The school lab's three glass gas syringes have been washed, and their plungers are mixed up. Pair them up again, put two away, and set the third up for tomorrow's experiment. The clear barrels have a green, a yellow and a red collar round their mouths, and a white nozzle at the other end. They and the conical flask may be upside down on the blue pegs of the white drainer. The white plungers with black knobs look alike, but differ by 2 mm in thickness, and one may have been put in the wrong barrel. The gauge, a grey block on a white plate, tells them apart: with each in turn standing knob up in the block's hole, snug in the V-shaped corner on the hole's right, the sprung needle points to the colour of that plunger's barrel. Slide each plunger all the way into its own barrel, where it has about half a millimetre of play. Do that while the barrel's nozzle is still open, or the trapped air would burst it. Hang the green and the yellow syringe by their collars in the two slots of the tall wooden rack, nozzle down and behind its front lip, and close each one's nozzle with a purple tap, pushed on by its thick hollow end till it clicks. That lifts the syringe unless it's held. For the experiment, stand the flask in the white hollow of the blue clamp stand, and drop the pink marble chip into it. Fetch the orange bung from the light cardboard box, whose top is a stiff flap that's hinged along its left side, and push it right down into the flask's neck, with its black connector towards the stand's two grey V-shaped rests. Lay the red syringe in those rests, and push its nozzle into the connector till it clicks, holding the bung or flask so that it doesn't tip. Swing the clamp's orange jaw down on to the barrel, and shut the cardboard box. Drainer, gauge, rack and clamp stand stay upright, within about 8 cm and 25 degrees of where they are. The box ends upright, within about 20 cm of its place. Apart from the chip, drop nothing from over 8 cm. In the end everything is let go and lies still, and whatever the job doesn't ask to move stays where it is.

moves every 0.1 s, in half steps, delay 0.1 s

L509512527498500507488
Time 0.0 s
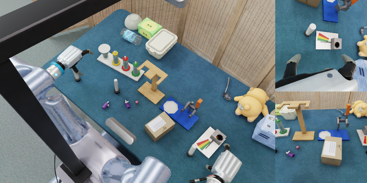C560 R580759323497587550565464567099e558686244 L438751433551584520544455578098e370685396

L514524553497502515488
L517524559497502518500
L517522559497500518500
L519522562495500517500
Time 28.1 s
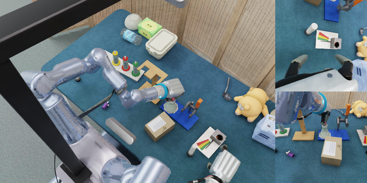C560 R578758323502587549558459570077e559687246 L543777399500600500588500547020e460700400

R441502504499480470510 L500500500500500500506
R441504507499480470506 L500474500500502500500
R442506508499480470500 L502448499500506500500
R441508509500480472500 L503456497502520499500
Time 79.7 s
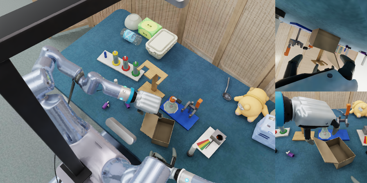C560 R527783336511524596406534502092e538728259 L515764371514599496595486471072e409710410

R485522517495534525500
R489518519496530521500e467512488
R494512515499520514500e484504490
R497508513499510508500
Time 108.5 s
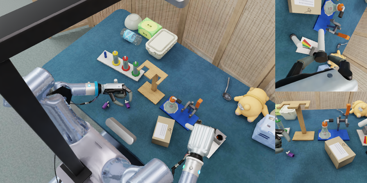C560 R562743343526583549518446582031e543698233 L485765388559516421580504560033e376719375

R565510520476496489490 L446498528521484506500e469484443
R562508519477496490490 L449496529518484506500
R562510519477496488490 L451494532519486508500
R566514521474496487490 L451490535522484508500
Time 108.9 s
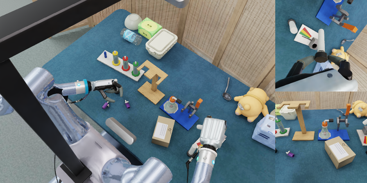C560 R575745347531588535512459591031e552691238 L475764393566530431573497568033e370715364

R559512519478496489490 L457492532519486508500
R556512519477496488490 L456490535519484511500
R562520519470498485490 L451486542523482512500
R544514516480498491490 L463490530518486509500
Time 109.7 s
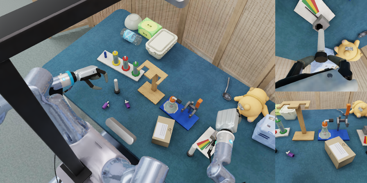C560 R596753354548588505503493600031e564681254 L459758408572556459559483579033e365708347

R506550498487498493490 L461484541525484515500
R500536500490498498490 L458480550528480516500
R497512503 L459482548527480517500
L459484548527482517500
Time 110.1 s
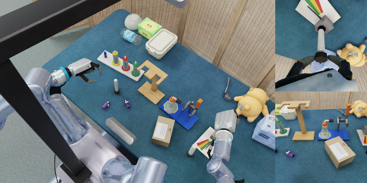C560 R597760354550587499502500600031e565682258 L452755417569570478552474581033e367708340

L461486547527484517500
L476492527516490510500
L481494521515490509500e522516477
L477494526517490512500e525518474
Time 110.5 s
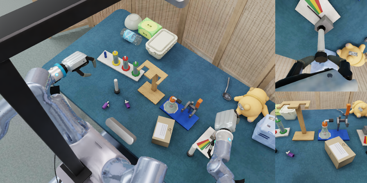C560 R597759354550587499502500600031e566682258 L446752425562578497548466581033e370710334

L477492526516490510500
L487496516511494507500
L489498512509494505500
L487498513509494505500
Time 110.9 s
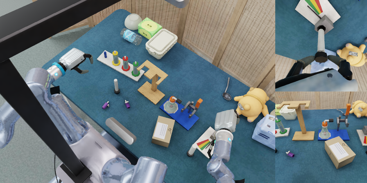C560 R597760354550587499502500600031e566682258 L442751429557582507546461580033e374713331

L489498512508496507500e505504496
L490500510508496507500
L490500510505496503500
L490500510505496503500
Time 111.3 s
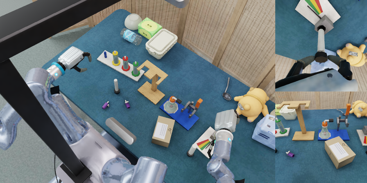C560 R597760354550587499502500600031e566682258 L440751431553583515545457579033e376714329

L490500510507496505500
L494500505505498503500
L496502501
hold
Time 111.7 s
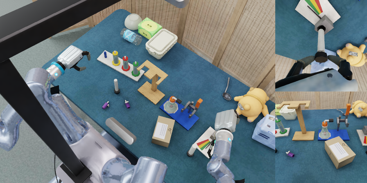C560 R597760354550587499502500600031e566682258 L439750433551584519545455578033e378715329

Le493494503
Le493494503
hold
hold
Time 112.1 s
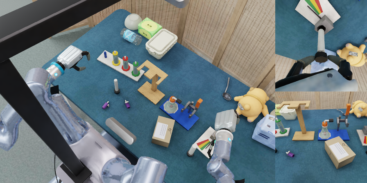C560 R597760354550587499502500600031e566682258 L438751433551584519544455578033e377715329

hold
hold
R501508502
R501518502500500503490
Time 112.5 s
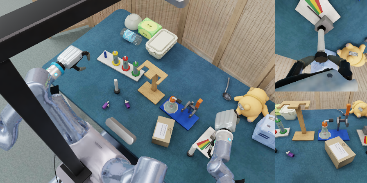C560 R597760354550587499502500600031e566682258 L439751433551584519544455578033e377715329

R498522501
R500522500
R500524500
R500524500
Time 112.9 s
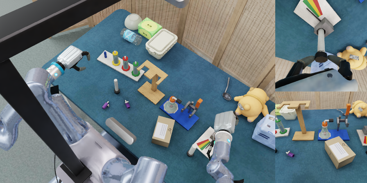C560 R597764354549587499502500600031e565686259 L438751433551584519545455578034e377715329

R500520500
R500516500
R500510500
R500510500
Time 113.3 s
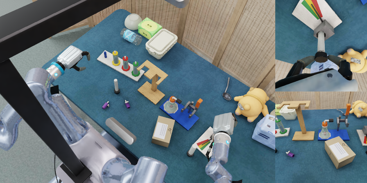C560 R597768354549587499502500600031e565690259 L438751433550584519545455578034e377715329

R500514500
R499516498
R500508497
hold
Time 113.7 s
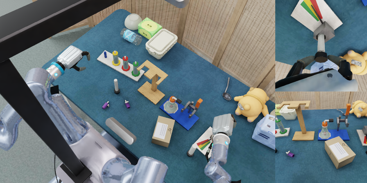C560 R597771354549587499502500600031e564692259 L438751433550584519545455578034e377715329

hold
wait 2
R500500500500500500521
R500500500500502500521
R500500500500502500514
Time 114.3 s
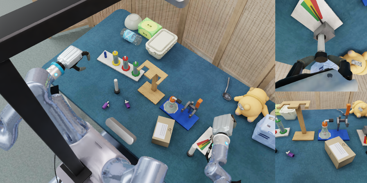C560 R597771354549587498502500600034e564692259 L438751433550584519545455578034e377715329

R497500503501500502505
hold
hold
hold
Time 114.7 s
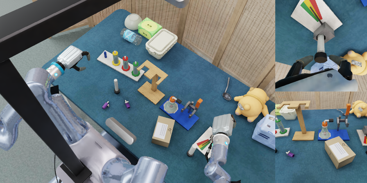C560 R597771354548588499502500600039e564692259 L438751433550584519545455578034e377715329

hold
hold
hold
hold
L513510526492502499514
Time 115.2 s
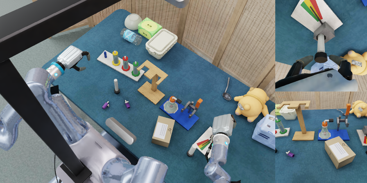C560 R597771354548587499503500600039e564692259 L438751433550584519545455578034e376715331

L524520552483504501514
L530520563481504502509
L520512541490502503505
L518510542490502503500
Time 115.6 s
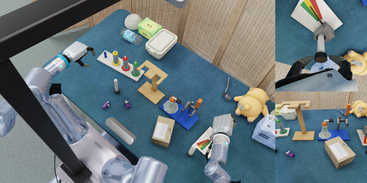C560 R597771354548587499503500600039e564692259 L443754442551586509546464581044e371715346

L524512555484504503500
L530512566483504504500
L521506542490502503500
L521506539490502503500
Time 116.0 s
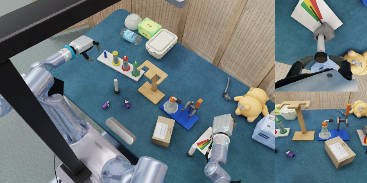C560 R597771354548587499503500600039e564692259 L448757452549587499548474584044e367712365

L530512553484502503500
L534510565484504505500
L523506541490504503500
L523508538490502503500
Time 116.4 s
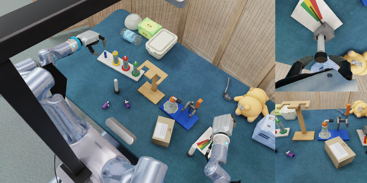C560 R597771354548588499503500600039e564692259 L453759462548587489550483585044e369707381

L530516543484502503500
L532510546488502504500
L526508535490502503500
L518504519493502501500
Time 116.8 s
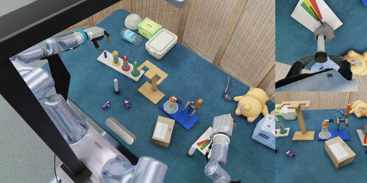C560 R597771354548588499503500600039e564692259 L458762471545587480551493586044e375699396

L515508509496502501500
L515516503496502501500
L514516501496500501500
L513514500496500501500
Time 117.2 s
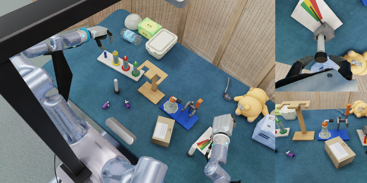C560 R597771354548588499503500600039e564692259 L461764473543587477552497586044e379697402

L512514498
L510512500494500499500
L512512498
L511508501
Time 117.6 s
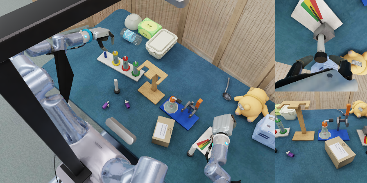C560 R597771354548588499503500600039e564692259 L463767474543587474551500586044e381697404

L509508498
L507504497
L503502497e504496505
hold
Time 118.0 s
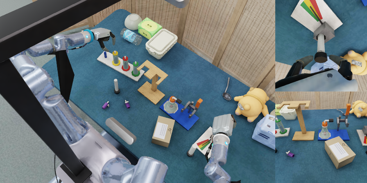C560 R597771354548588499503500600039e564692259 L464768474543586474551500586044e382698404

hold
L503500497
hold
hold
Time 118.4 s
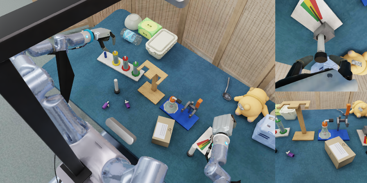C560 R597771354548588499503500600039e564692259 L464768474543586474551500586044e383699404

L509518492498500501500
L517530489
L514526491
L509520495
L509518498
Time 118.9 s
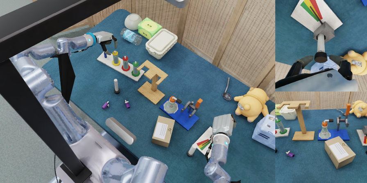C560 R597771354548588499503500600039e564692259 L466773472543586473552501586044e384702404

L510516497
L509512498
L506510498
L504510499
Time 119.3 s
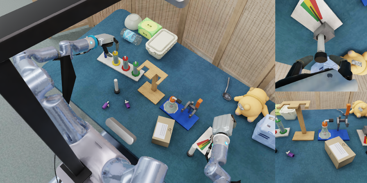C560 R597771354548588499503500600039e564692259 L468776471543586473552501586044e386706403

L504510499
L504510499
L506506501
hold
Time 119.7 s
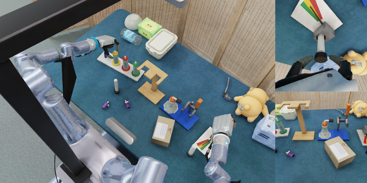C560 R597771354548588499503500600039e564692259 L469779470543586473551501586044e387708402

hold
hold
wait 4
R500500500500500500460 L500500500500500500460
R500500500500500500460 L500500500500500500460
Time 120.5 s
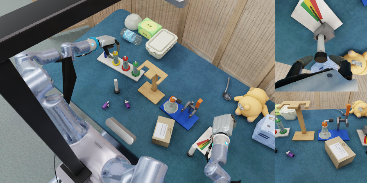C560 R597771354548588499503500600035e564692259 L469779470543586473551501586036e387708402

R500500500500500500475 L500500500500500500478
R500500500500500500475 L499500498500500500476
R500500500500500500475 L500500500500500500476
L500500500500500500476
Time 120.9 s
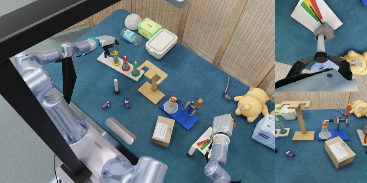C560 R597771354548588499503500600031e564692259 L469779470543586473551501586029e387708402

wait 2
R500472500 L500470500
R500446500 L500438500
R502434499507502502490 L497426503499500498490
R500438497514504504490 L494432502495500497490
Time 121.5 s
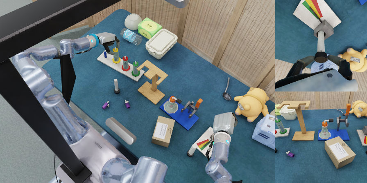C560 R596764354547588499503499600031e564688257 L470771470543586473552501586029e385702404

R486450486523508507490 L488452494482498491490
R474456477530512509490 L487466487473496486490
R462462469533512512490 L488476476469496484490
R455462464534512514490 L492476468468496482490
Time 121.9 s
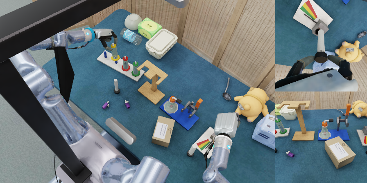C560 R592754351542590513510482598031e559688247 L468762468551577462550510586029e382688408

R455466460533510512490 L497480458468498482490
R452468459533510509490e434532438 L500482456471498483490
R469482471519506505490e453522461 L502488470481500489490
R468482470521504506490 L507490464481500489490
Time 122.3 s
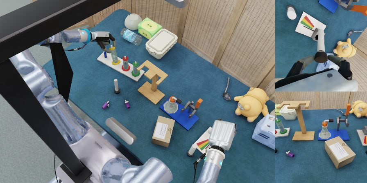C560 R583748343536588530520461590031e548693235 L467759460561560448550523584029e382680409

R459474461528506509490 L514488450476500486490
R465484466519504505490 L512492457480500488490
R465482466522502505490 L514492457480500491490
R459476456528502509490 L522492444474500487490
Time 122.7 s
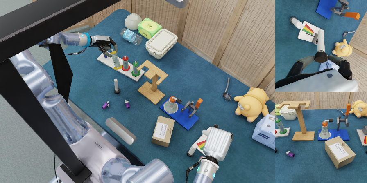C560 R576743337531584544525448582031e540695229 L470757451565546440551531580029e382679409

R467484462521504506490 L521492450480502488490e495506497
R470486465519502505490 L525494451480500488490
R463484461525500508490 L532496444478502489490
R463486458523500507490 L536494440476502489490
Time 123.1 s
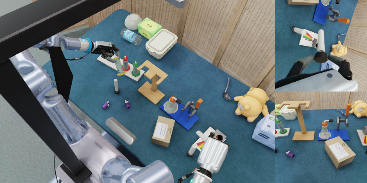C560 R569739329527577558529436571031e534696226 L474756441569531434554539574029e382680409

R465486464522500505490 L537494441477502490490
R467486465523500507490 L541494439477504490490
R465488464523500507490 L542496438477504490490
R478494479514500504490 L525496461487502493490
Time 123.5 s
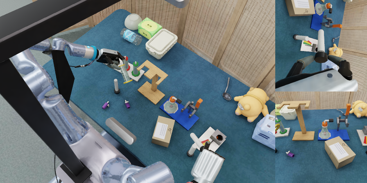C560 R562737321523567570533427560031e529698224 L482755429569515429558547566029e384682410

R480496485514498504490 L528496462487502493490
R475494485519498508490 L538498451482500494490
R469494481522498508490 L548496438478502492490
R480496488515498506490 L529496463485502494490
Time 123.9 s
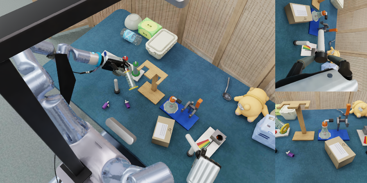C560 R557735317519559578536422550031e525702224 L489755419568503427561552560029e385686410

R488502504511500504490 L529496463486502496490
R485506517512498506490 L539496453481502495490
R482506522512496506490 L549494440478504492490
R489504514508498504490 L531498462486504496490
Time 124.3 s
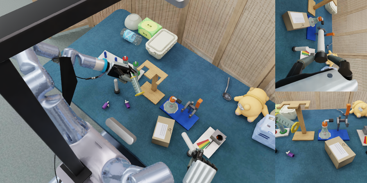C560 R554736318516552584539419544031e523707226 L496754411567492426564556552029e389690411

R495500507e490512503 L531498462485502497490
L540498455482502497490e520532499
L549496440479504494490
L530496460491506495490
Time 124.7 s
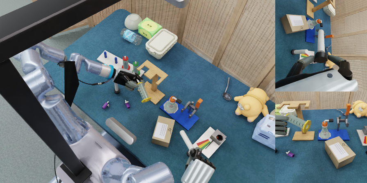C560 R553736319515551585539418542031e522710227 L504754402566481427566560544029e393695412

L531496465486504496490
L542498456482502497490
L549496440478504495490
L531496462485502497490
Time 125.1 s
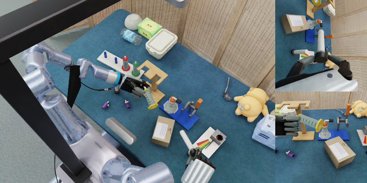C560 R553736319515551585539418542031e522710227 L512754393563471428569563536029e398701412

L531498465486502499490
L542498456480504498490
L550494441478506495490
L531494462487504497490
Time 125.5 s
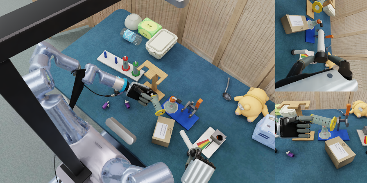C560 R553736319515550585539418542031e522710227 L519754385561461431571565527029e405706412

L531494462486502499490
L542498456479502499490
L547494447476504496490
L531494462485504497490
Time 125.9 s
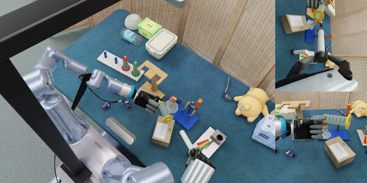C560 R553736319515550585539418542031e522710227 L527753376560452435572567517029e413710411

L525494470486502499490
L524496473486502499490
L523496471489502499490
L518494478492502499490
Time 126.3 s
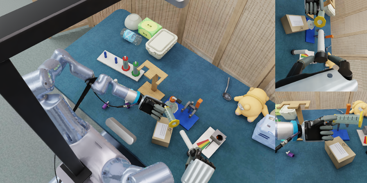C560 R553736319515550585539418542031e522710227 L532753370558446439573568509029e420713409

L515496483492502499490
L513496487492500499490
L510496487493500498490
L510496490494500499490
